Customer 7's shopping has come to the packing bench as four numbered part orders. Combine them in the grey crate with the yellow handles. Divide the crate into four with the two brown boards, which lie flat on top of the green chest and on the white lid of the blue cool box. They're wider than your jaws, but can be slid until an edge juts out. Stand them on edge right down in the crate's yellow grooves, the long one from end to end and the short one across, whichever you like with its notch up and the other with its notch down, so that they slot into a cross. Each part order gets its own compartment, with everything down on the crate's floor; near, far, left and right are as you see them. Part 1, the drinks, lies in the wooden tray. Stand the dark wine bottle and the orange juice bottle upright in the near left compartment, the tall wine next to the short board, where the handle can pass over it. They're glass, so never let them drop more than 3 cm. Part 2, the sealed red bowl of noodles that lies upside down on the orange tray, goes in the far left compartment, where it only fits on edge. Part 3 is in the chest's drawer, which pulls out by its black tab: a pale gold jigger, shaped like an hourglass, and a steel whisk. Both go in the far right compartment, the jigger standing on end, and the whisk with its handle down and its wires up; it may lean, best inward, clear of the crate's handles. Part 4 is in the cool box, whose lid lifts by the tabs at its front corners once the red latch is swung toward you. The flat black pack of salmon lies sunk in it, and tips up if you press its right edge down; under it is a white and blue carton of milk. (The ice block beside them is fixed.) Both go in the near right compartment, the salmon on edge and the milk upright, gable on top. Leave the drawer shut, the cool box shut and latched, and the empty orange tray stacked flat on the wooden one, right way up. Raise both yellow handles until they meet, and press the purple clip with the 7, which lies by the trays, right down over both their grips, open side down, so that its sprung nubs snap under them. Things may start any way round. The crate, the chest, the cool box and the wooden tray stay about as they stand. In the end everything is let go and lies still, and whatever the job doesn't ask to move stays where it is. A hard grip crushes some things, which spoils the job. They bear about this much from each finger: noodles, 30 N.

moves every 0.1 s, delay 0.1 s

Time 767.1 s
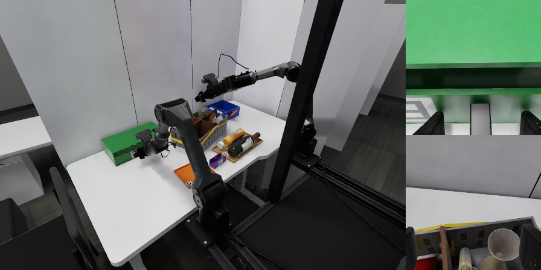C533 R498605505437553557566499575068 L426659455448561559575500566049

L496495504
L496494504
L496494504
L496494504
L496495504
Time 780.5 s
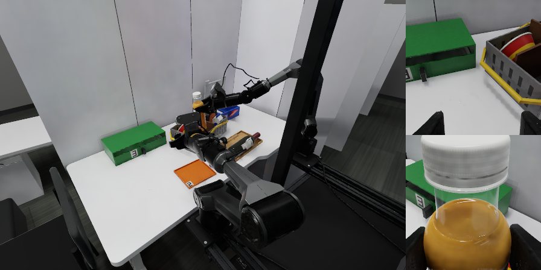C533 R494602468406529517516497599052 L484604409464541584591499540049

R488469506499504512490
R488469506499504512490
R490469506500504512490
R492468504500503511490
R495467503500502511490
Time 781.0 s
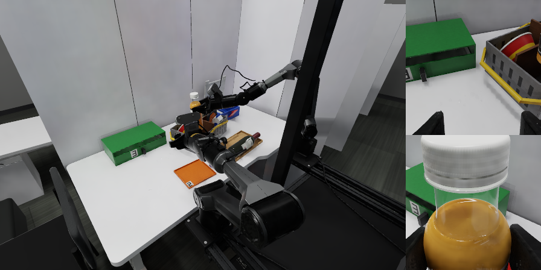C533 R491603469406527519520499598052 L484604409464541584591499540049

R496466502501502511490
R496467502501502510490
R496467502502502510490
R497472501501501508490
R499480501501501506490
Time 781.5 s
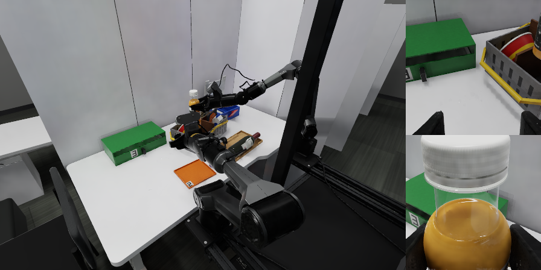C533 R490599470405522521521501598052 L484604409464541584591499540049

R501487500501500503490
R501493499
R501497499
hold
hold
